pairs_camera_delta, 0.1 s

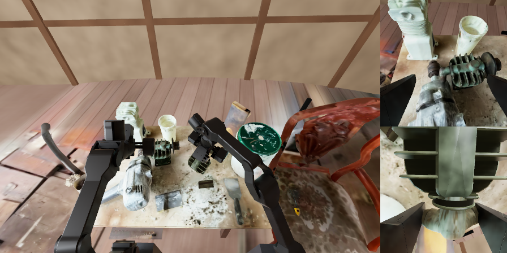R 83 117 853, 6 45 89, -79 -52 32, 57. L -217 67 701, 3 -9 100, 100 -2 -3, 86. Camera 829, -2 -68 -73

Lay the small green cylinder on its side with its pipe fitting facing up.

R: position x=-8 y=+1 z=-8 rotation rx=+1.2 ry=-1.6 rz=-5.7 grip=-40 | L: position x=+0 y=+0 z=+0
